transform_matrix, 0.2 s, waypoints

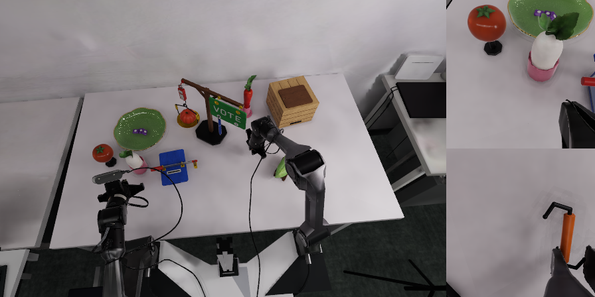R 386 -150 42, 9 4 -100, -92 -38 -10, 21. L 208 343 204, 73 18 -66, 22 -98 -2, 0. Camera -148 1 1034, 49 -1 -87, -7 -100 -3
right matrix: 0.379 -0.921 0.089 0.386 -0.925 -0.376 0.044 -0.150 -0.007 -0.099 -0.995 0.042; gripper: 0.021
left matrix: 0.648 0.218 0.730 0.208 0.129 -0.976 0.176 0.343 0.751 -0.020 -0.660 0.204; gripper: 0.000

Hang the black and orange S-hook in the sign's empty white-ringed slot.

right matrix: 0.468 -0.840 0.274 0.418 -0.872 -0.490 -0.012 -0.181 0.145 -0.233 -0.962 0.059; gripper: 0.015
